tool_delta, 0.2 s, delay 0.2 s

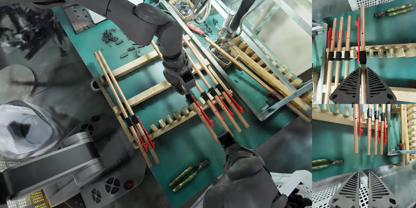R 281 680 20, 32 93 17, 82 -36 45, 26. L 117 737 286, 28 95 -15, -86 17 -48, 16. Camera 850, 0 96 29, 100 0 0

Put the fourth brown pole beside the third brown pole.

R500500500500500500501 L511463509496500498496
